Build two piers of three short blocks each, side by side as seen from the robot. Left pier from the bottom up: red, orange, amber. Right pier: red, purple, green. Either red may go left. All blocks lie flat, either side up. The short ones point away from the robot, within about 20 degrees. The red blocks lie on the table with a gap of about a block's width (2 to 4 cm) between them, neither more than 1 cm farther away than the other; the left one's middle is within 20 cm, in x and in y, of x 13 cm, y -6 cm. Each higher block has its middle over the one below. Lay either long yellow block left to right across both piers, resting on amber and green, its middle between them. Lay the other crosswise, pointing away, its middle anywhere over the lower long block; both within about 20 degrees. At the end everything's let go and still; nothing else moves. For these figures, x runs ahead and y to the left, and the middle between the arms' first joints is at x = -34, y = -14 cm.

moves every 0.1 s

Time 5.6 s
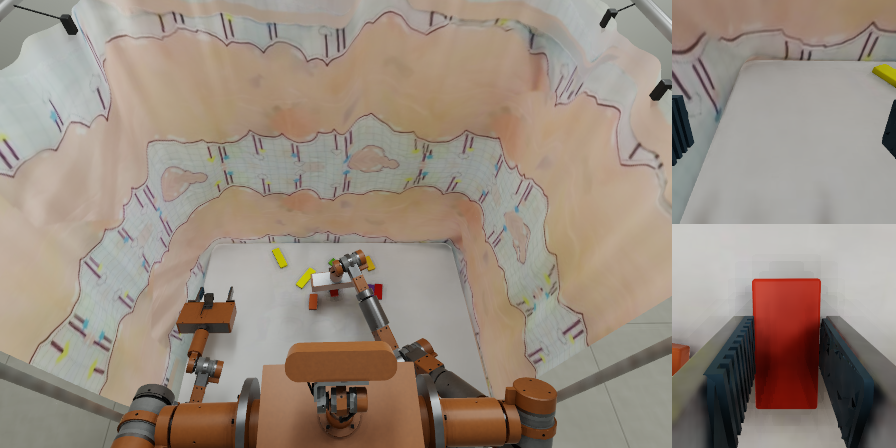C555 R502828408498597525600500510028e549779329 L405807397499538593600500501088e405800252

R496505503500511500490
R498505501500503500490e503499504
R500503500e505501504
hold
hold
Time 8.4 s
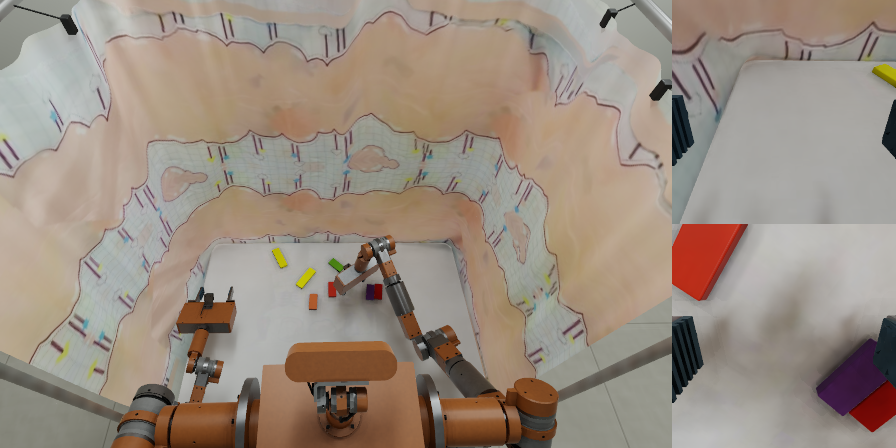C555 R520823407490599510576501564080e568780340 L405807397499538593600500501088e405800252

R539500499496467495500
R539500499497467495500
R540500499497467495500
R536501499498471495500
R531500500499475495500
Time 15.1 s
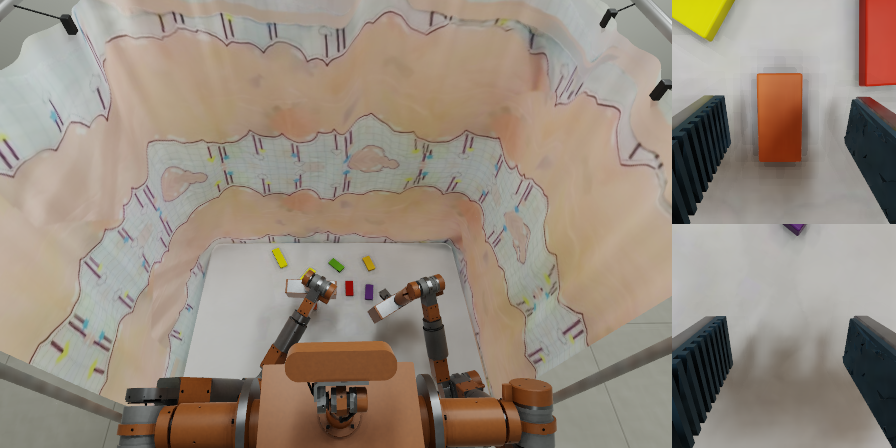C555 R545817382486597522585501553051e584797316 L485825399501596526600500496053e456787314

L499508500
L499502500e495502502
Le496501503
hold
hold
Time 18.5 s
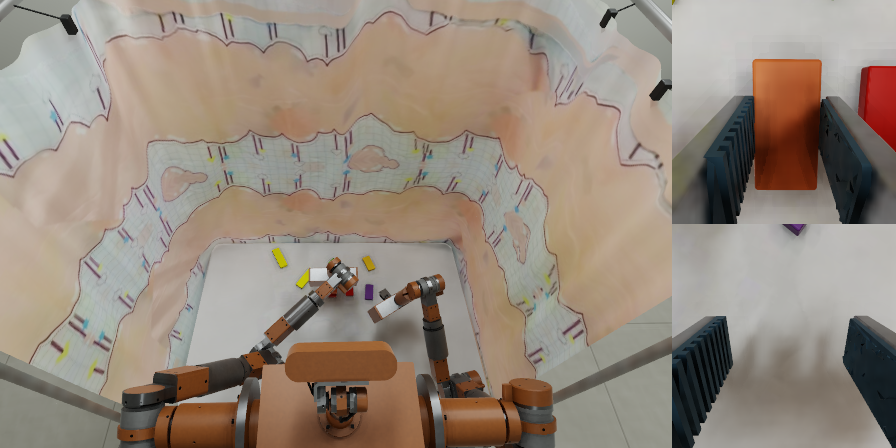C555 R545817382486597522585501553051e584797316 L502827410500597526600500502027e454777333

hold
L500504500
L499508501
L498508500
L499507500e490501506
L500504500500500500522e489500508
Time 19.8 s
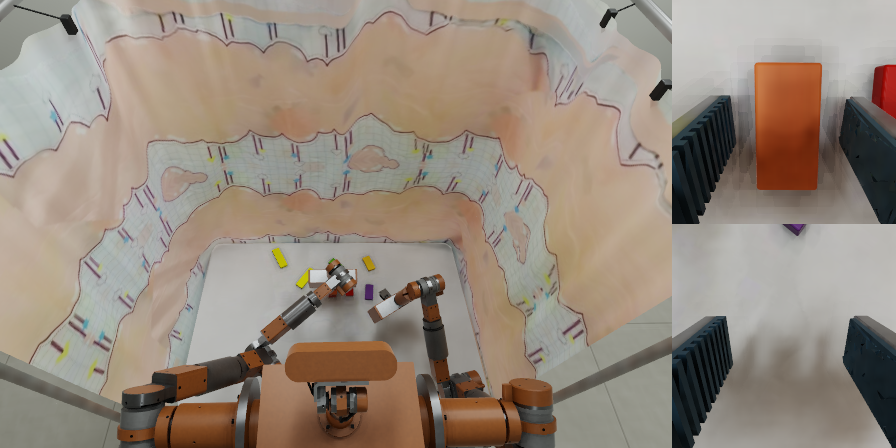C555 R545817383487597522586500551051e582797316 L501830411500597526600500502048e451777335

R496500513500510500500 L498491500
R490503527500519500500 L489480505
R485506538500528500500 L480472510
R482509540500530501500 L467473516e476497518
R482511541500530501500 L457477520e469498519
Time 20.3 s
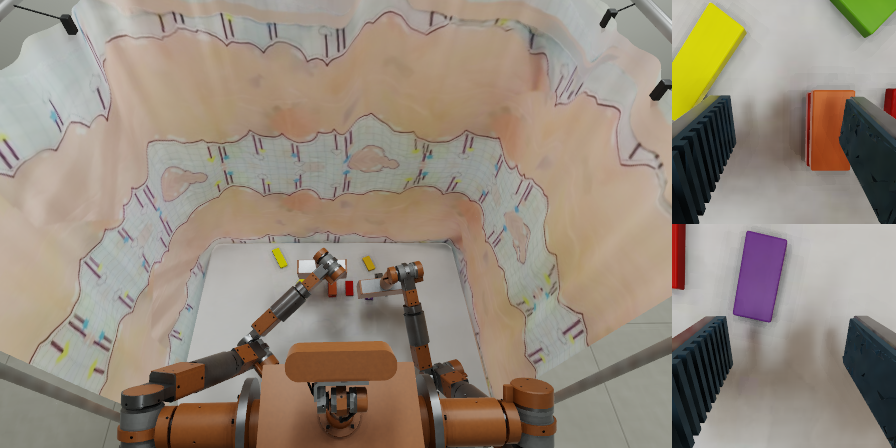C555 R539821400498597525600500507051e570792322 L491818415500597526600499501048e444776340

R487512528500520500500 L450487524
R491512516500511500500 L448495524
R497513507500506500500 L447498523
R499513501 L447499523
R500508499 L453500521
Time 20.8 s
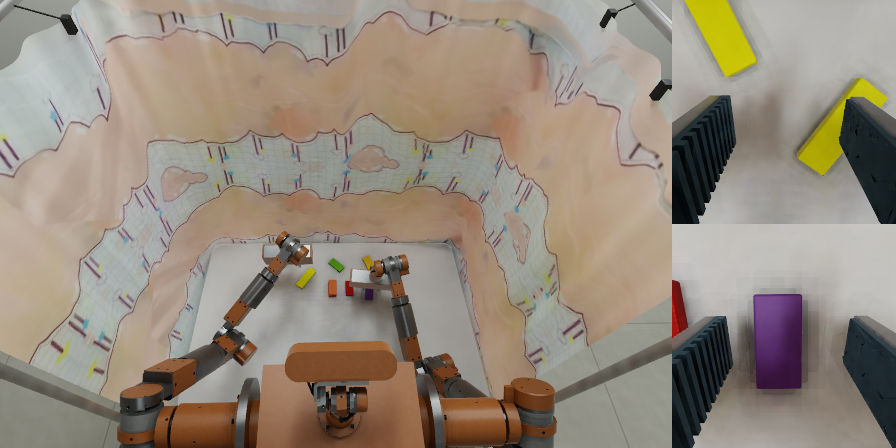C555 R536826408502596527600500491051e564788324 L465816425500597526600500501048e428776345

R500502499 L458499518
L471499512
L483500507
L493500503
L498500501
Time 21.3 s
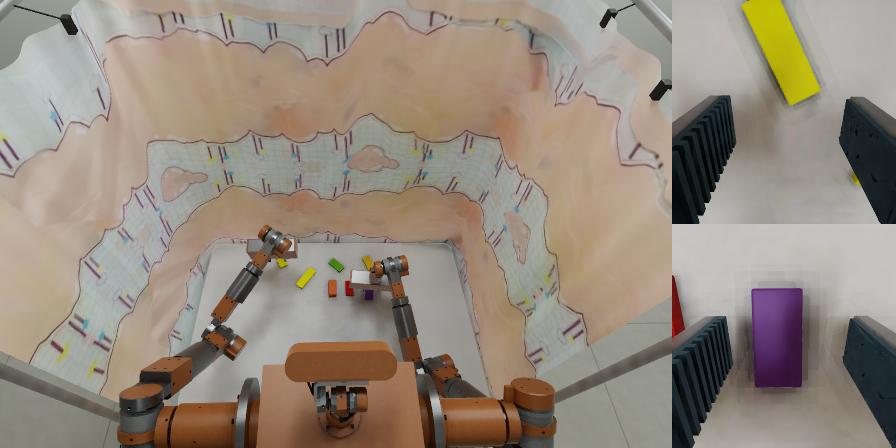C555 R536827407502597526600500491051e564789324 L452816431500597526600500502048e420775347

hold
hold
R498504500
R496508500
R497512500
R499514499
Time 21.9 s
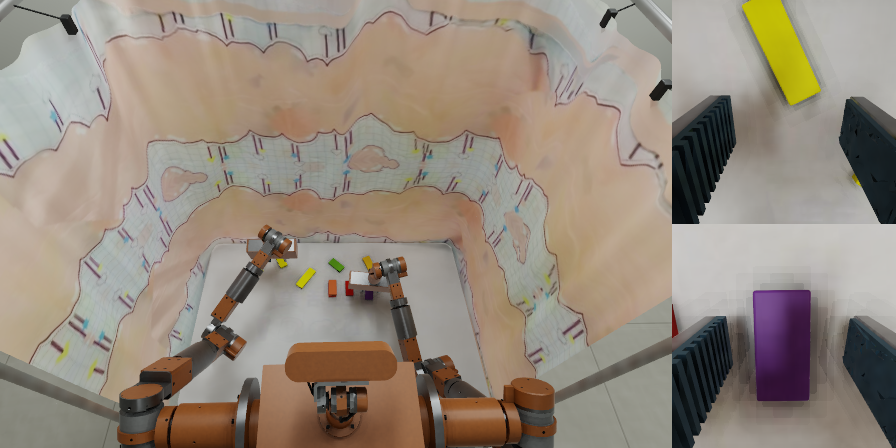C555 R535831407502596526600500490051e564789323 L452816431500597526600500502048e420775347

R500511499500499500490
R500508500500499500490
R500504500500500500460
R500501499500500500460
R500500500500500500467
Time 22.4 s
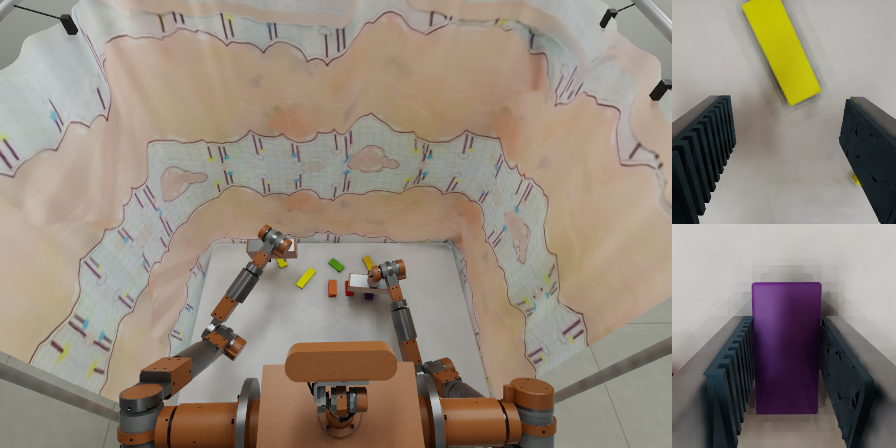C555 R535833407502596526600500491028e565790322 L452816431500597526600500502048e420775347

R500500500500500500473
R500500500500500500473
R500500500500500500473
R499493500
R498487500
R490479503500498500490
R482472505500497500490
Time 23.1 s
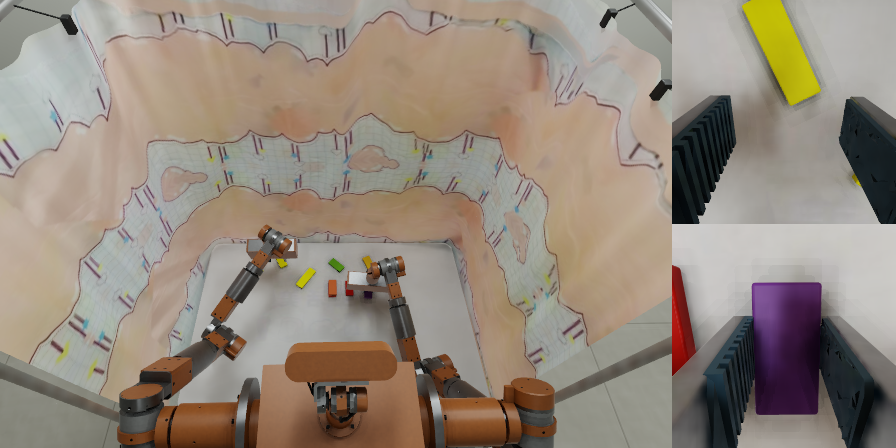C555 R532827407502597525600500492028e563788324 L452816431500597526600500502048e420775347

R472482507500495500490
R464494509500493501490
R468501507500494500490
R475506505500496500490
R486507502
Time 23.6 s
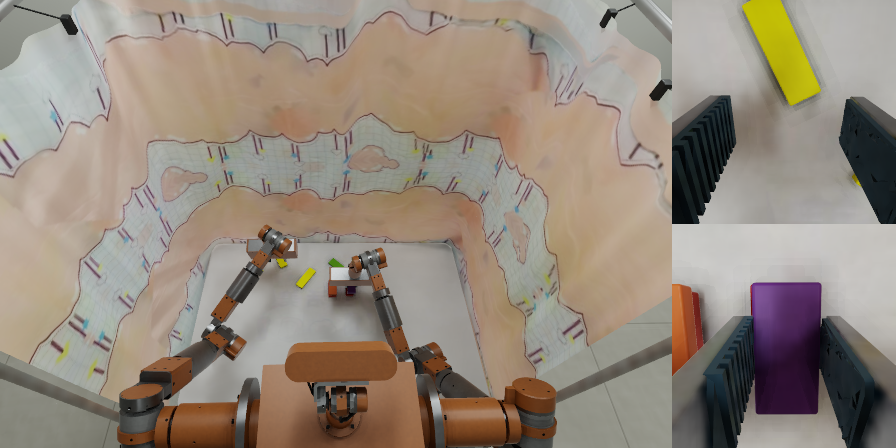C555 R518826410499597525600500502028e556782329 L452816431500597526600500502048e420775347

R495506501
R498504500
hold
hold
hold
R500503500
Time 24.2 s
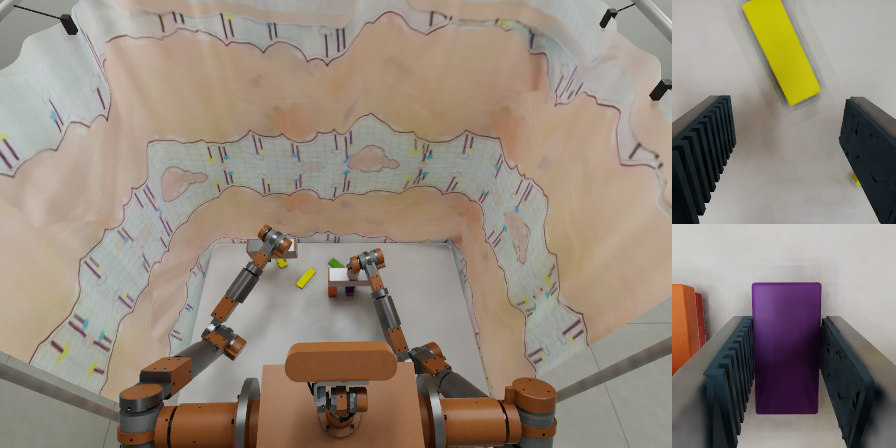C555 R517827411499597525600500502028e556782329 L452816431500597526600500502048e420775347

R500507501
R500508500
R500507500
R500504500500499500520
R500502499500499500520
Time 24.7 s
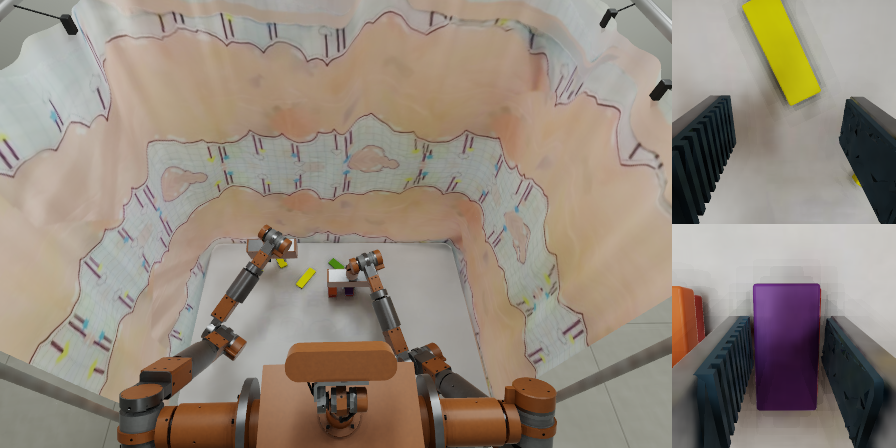C555 R516830411499597526600501502038e556783328 L452816431500597526600500502048e420775347

R500501500500500500516
hold
hold
hold
R501496501
R502492502
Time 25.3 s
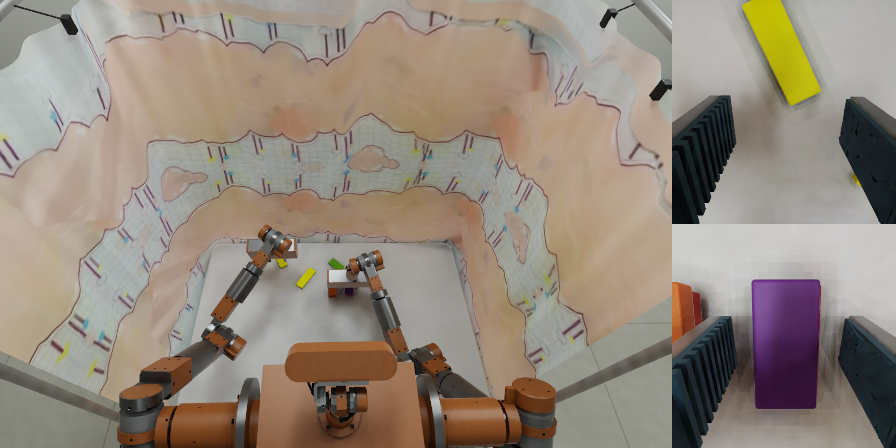C555 R516830411499597525600500502047e556782329 L452816431500597526600500502048e420775347

R508484511501496500500
R515479520501492500500
R526483532500488500500
R534489542500484500500
R535496542500485499500
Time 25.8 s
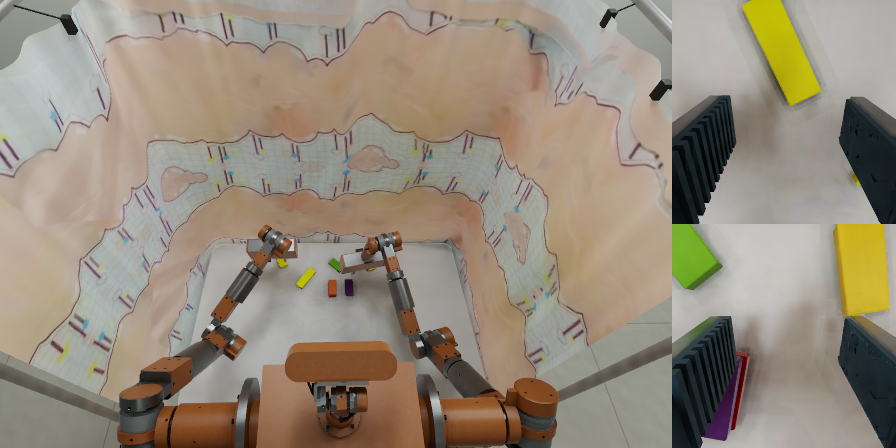C555 R527822426493597525597500525047e565778341 L452816431500597526600500502048e420775347

R532501539500487499500
R522504527500491500500
R514506515500495500500
R506509507
R502513501
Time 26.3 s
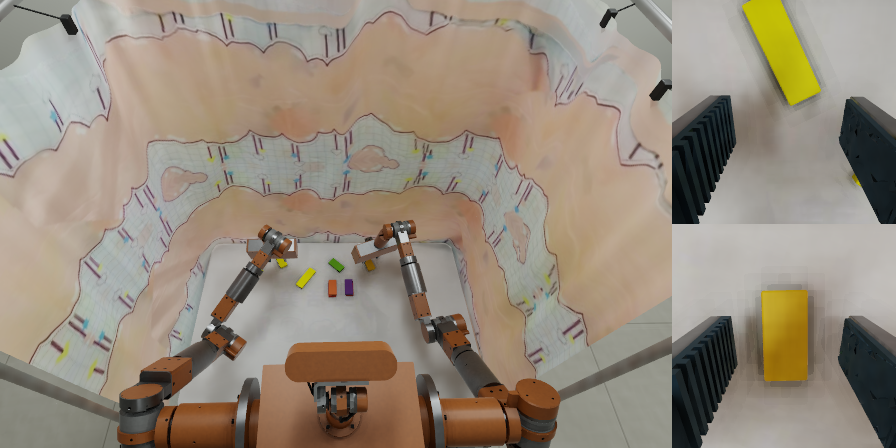C555 R535825437490597524593500537047e572773349 L452816431500597526600500502048e420775347

R500508500
hold
hold
hold
R500504500500499500500
R500508500500498500500
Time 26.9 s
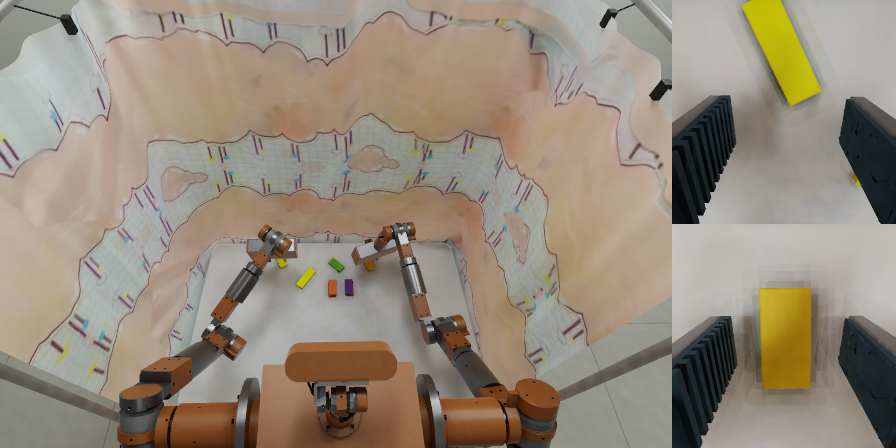C555 R535828437490597524593500537047e572774348 L452816431500597526600500502048e420775347

R500511500
R500514500
R500511500500499500494
R500508500500499500494
R501504499500500500460
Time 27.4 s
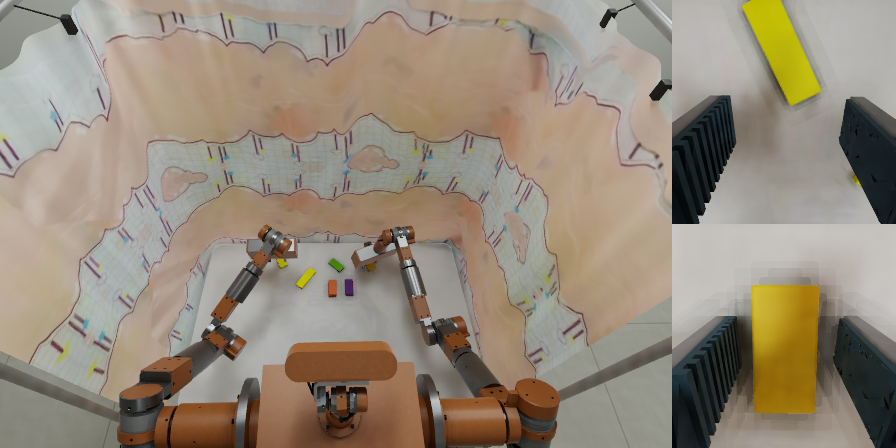C555 R535833437490596524592500539037e572775348 L452816431500597526600500502048e420775347

R500501499500500500460
R500501500500500500468
R500500500500500500473
R500500500500500500473
R500500500500500500473
R495494496500502500490
R490488493500503500490
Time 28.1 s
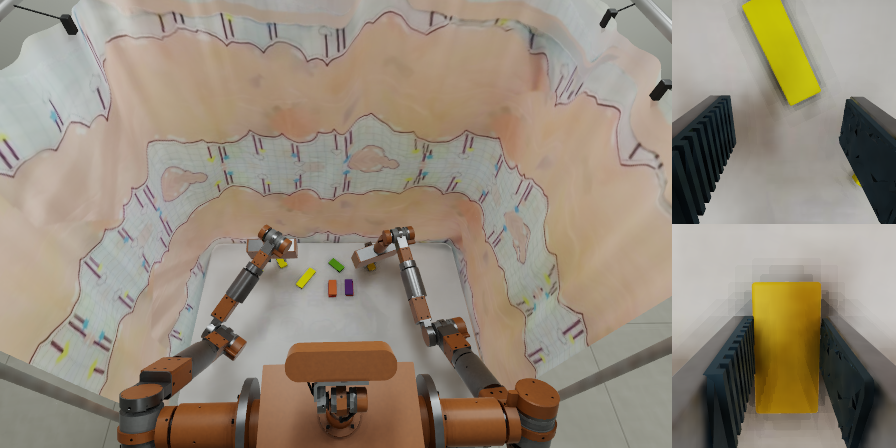C555 R535832436490596524593500537028e571775346 L452816431500597526600500502048e420775347

R478477485500506500490
R468468477500510500490
R459474472501511500490
R454484469501512500490
R453494467500513501490
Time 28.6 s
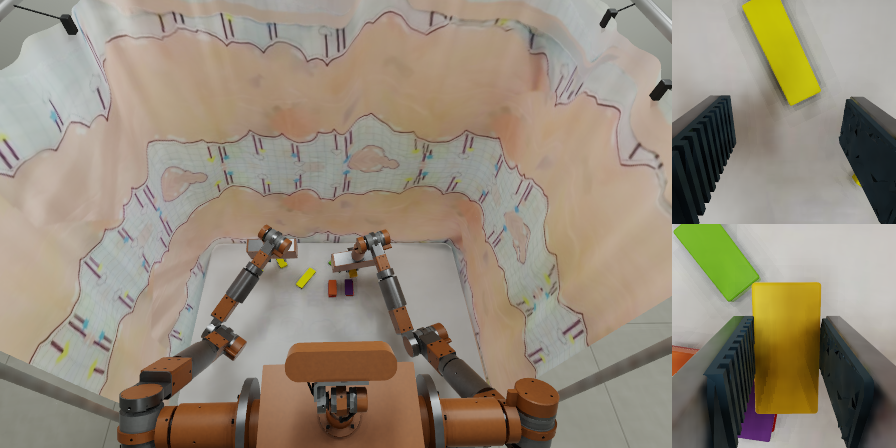C555 R516820422496596526599500516028e558775340 L452816431500597526600500502048e420775347

R454502467500512501490
R464506474500509500490
R472507480500507500490
R485506489500504500490
R493505495
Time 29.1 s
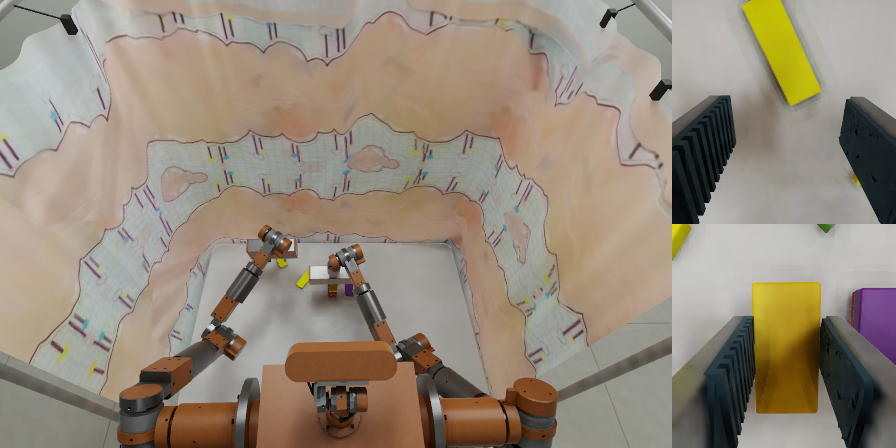C555 R502823410499597526600500503028e547775331 L452816431500597526600500502048e420775347

R498503499
Re504500503
Re504500504
hold
hold
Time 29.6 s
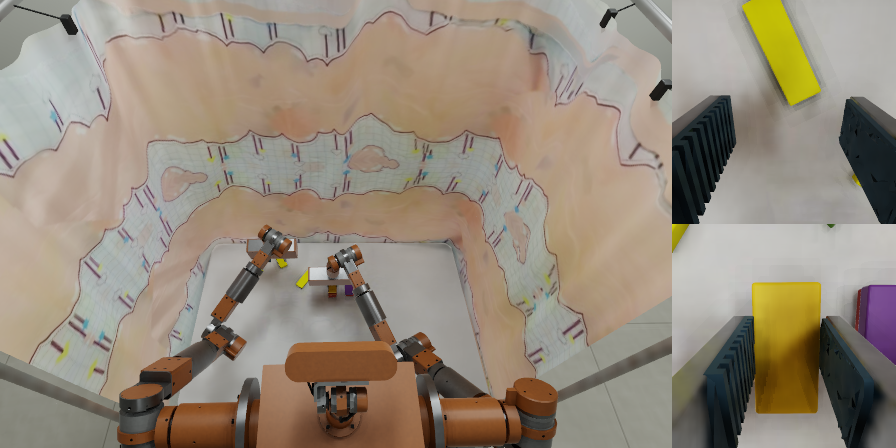C555 R501824410499597526600500503028e548776332 L452816431500597526600500502048e420775347

hold
R500504500
R501508500
R501508500
R501507500
R501504500500500500521
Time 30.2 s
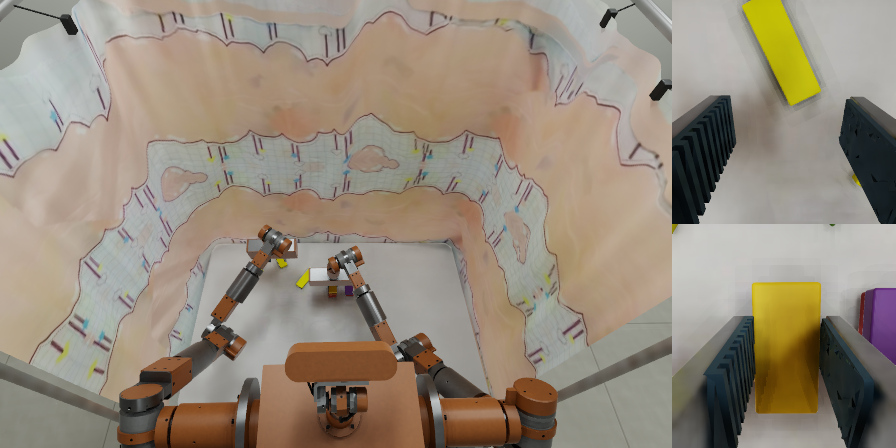C555 R501827411499596527600500503030e548776332 L452816431500597526600500502048e420775347

R500501500500500500521e506500505
R500500500500500500516e505500505
R502501500
hold
hold
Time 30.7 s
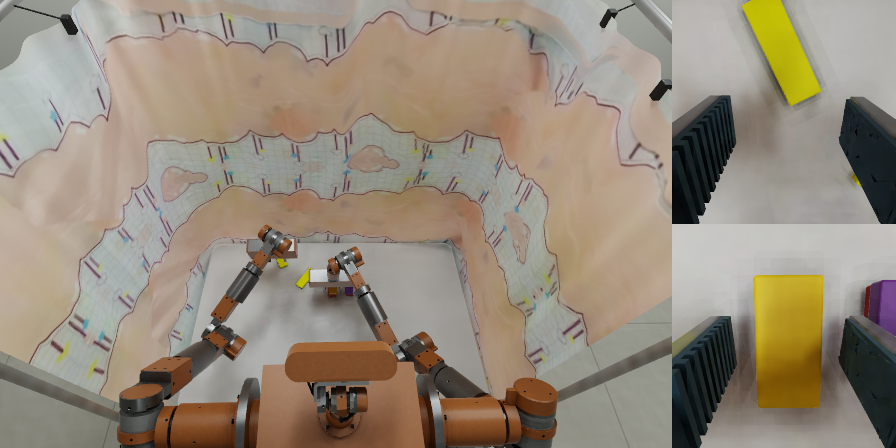C555 R501828410499597526600500503048e550777333 L452816431500597526600500502048e420775347

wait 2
R500494505500497500500
R501487509501493500500
R503482518503484500500
R504480526504476501500
R507487534504471501500
